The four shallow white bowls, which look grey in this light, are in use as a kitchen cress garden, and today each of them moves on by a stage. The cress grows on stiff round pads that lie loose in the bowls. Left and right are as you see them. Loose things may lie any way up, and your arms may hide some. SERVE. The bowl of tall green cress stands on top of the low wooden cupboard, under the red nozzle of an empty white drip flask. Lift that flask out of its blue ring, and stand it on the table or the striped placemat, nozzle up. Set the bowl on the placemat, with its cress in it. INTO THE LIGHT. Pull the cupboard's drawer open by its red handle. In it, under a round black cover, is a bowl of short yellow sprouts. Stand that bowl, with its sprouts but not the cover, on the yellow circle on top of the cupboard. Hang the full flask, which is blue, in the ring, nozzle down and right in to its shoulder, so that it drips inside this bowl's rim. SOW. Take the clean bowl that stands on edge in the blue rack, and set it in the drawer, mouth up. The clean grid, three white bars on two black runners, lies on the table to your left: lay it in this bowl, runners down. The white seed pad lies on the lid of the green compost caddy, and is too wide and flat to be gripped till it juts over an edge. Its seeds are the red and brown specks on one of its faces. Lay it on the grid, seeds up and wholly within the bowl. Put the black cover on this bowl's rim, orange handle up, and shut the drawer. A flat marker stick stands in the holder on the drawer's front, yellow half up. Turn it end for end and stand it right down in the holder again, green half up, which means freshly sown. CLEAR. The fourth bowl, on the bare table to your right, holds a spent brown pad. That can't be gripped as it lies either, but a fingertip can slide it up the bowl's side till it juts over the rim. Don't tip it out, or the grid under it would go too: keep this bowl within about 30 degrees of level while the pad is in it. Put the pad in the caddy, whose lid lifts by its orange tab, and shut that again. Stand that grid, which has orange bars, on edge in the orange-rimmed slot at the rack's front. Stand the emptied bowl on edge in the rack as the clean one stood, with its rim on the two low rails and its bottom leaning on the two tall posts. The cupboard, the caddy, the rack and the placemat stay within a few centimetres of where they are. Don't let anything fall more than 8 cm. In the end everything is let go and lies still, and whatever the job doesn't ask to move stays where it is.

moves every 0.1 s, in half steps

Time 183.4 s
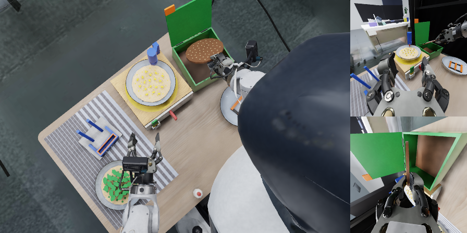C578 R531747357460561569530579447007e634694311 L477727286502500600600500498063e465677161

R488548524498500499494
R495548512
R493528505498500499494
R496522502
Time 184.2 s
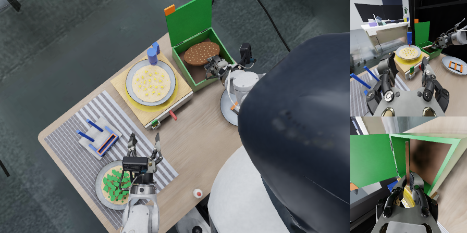C578 R531759360462563568531578446007e630697310 L477727286502500600600500498063e465677161

R497512500e498508487
R500514500
R500512500
R497510500
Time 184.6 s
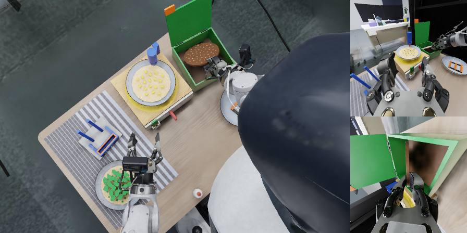C578 R531762360461562568531578446007e630698308 L477727286502500600600500498063e465677161

R497506497
hold
R496496499
R497496500
R497496500
R497496500
R497496500
R497496500
hold
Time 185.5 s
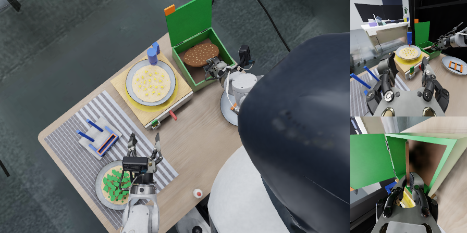C578 R530763360461562568531578446007e629699308 L477727286502500600600500498063e465677161

hold
hold
hold
R500500500500500500514
R500500500500500500512
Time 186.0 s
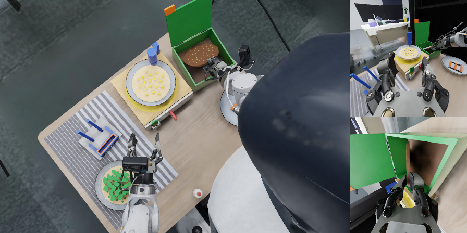C578 R530763360461562568531578446008e629699308 L477727286502500600600500498063e465677161

R500500500500500500510
hold
hold
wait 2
R509488487
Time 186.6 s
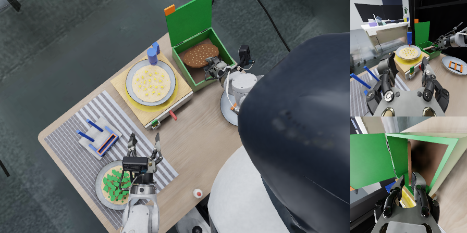C578 R530763360461562568531578446018e629699308 L477727286502500600600500498063e465677161

R516476472
R516470469499498502522
R512468474497498500522
R493452484492496501515
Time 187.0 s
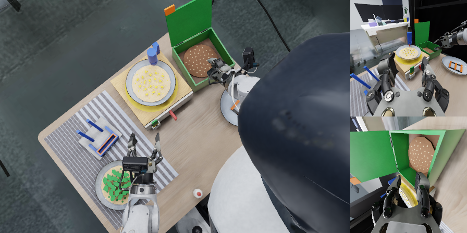C578 R532756353460563566531577445038e633696308 L477727286502500600600500498063e465677161

R472436489487492502500
R455412501488488505500
R448400503485486505500
R445394506485488505500e468510512
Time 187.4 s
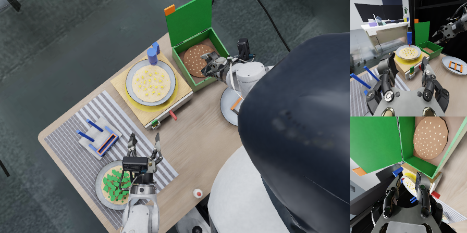C578 R523740351454570554535571439040e631696312 L477727286502500600600500498063e465677161

R444392507486488507500e455518509
R440396518484490507500
R440398533482492503500
R444406560483498499500
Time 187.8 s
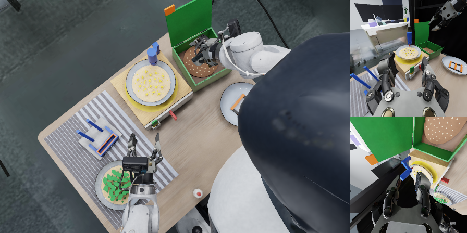C578 R513722354450577540540561432040e618697317 L477727286502500600600500498063e465677161

R445412574483500496500
R448418582484502494500e411444589
R447420586485502493500e420422597
R460446587488502490492
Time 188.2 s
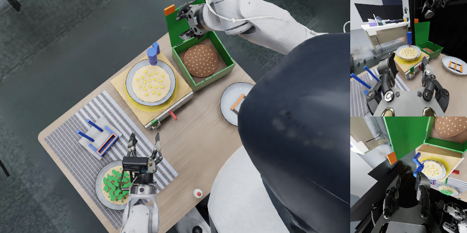C578 R503708368455584529543549425039e601688332 L477727286502500600600500498063e465677161

R464466577487502491492
R469484555488500492495e458440543
R474498543490500494500e473444538
R486508541492502494500
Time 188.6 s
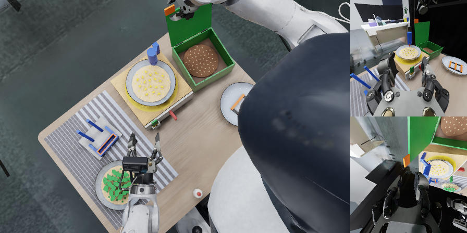C578 R497706379459588522545541421033e592678339 L477727286502500600600500498063e465677161

R490514533494502495500
R485512521494500498500e487466518
R487510515495500496500e495462522
R500506521497500495500
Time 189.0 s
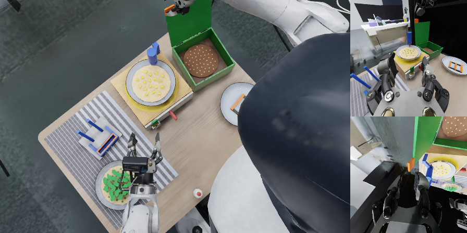C578 R495708382461590519546537419033e590673342 L477727286502500600600500498063e465677161

R499504520
R495506515497500497500
R492508509e497468513
R492508509496500499500e500462518
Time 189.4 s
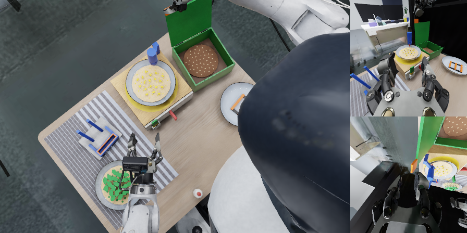C578 R493710384462591516547534419033e588669344 L477727286502500600600500498063e465677161

R504504514
R507500511
hold
R503502503
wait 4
R504518498
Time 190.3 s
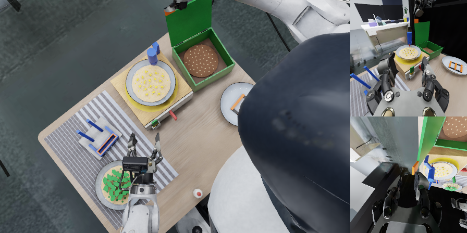C578 R493710386462591516547534418033e588667345 L477727286502500600600500498063e465677161

R504536495
R508550491
R508550488e516498503
R520528467507500504489e550500506
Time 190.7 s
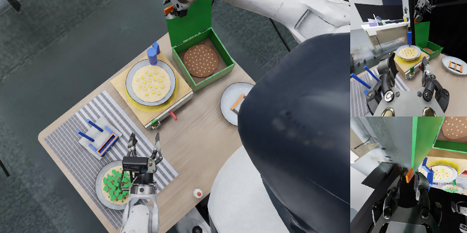C578 R494718384461591517546535418032e592668344 L477727286502500600600500498063e465677161

R537504450517500504489
R542496436519498508493
R530504452512498505500
R530512452509498505500
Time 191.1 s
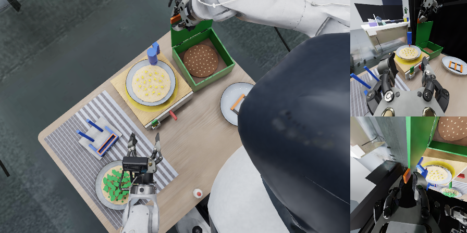C578 R500717374457586527543546423024e605671344 L477727286502500600600500498063e465677161

R535514446515500507500
R543518431516498509500
R530516449510496503500
R530524452510498503500
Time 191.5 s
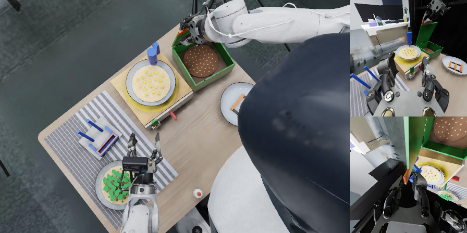C578 R506719365452580536541556428024e615673341 L477727286502500600600500498063e465677161

R531526448515500507500
R538538430515496507500
R529530451509498505500
R528536455507498504500
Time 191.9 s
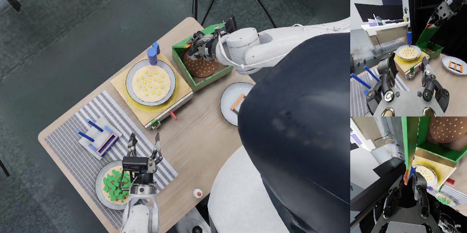C578 R511724356447573543537566434024e623674338 L477727286502500600600500498063e465677161

R528540455513500509500
R535554438515498507500
R527542452507498504500
R522546459507498504500e519524474
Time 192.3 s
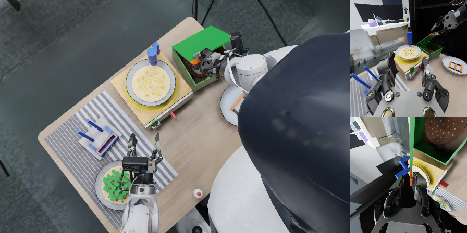C578 R516731348444567549534572440024e627677334 L477727286502500600600500498063e465677161

R520548464515500507500e516530469
R527568450512500508500
R518552460507498504500
R517554467507498504500
